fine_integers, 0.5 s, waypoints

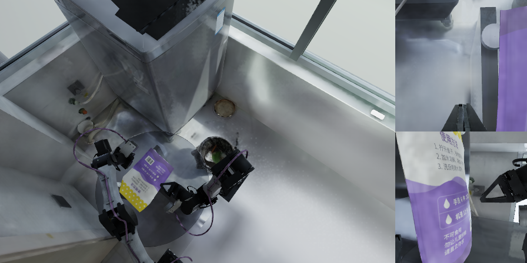R 215 -25 92, 92 24 -30, 29 7 96, 90. L 472 -38 78, 3 -54 -84, -100 0 -3, 0. Camera 11 -11 1116, 25 -31 -92, -78 -63 0
21495,-2546,9188,12735,16386,12156,8960,47213,-3812,7751,19003,-19144,5943,0

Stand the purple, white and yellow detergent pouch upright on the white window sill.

21473,-2664,8868,12604,16499,12022,8960,47157,-3999,7786,18928,-19200,5895,0
